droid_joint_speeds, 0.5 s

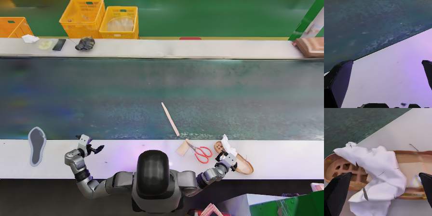R joints -8 -3 -66 -38 -8 70 25, 164 -425 75, 62 -63 -47, -72 -69 -2, 80. L joints 4 58 51 1 -13 44 -83, 228 342 135, 69 -41 -59, -47 -88 7, 81. Camera -145 -22 1052, 56 -1 -83, 0 -100 1

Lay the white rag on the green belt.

[0.01, 0.00, 0.00, 0.00, 0.01, 0.01, -0.01, 0.00, 0.00, 0.00, 0.00, 0.00, 0.00, 0.00, 0.00, 0.00]
